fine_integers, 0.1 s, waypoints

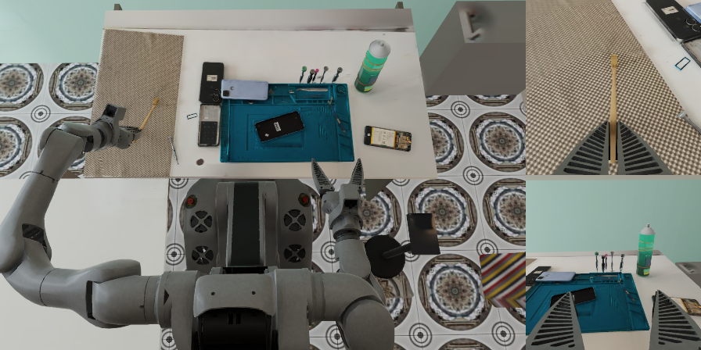R 366 -266 201, 93 -2 -36, -2 -100 0, 119. L 557 368 17, 46 -20 -87, -40 -92 0, 9. Camera -6 -43 1244, 31 -1 -95, -2 -100 1
36592,-26646,20123,25808,-280,17643,11931,55718,36775,1732,28761,-6074,7725,912

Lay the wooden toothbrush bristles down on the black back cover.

36979,-26032,20217,25808,-280,17643,11373,55644,36258,4016,28739,-5965,7770,269
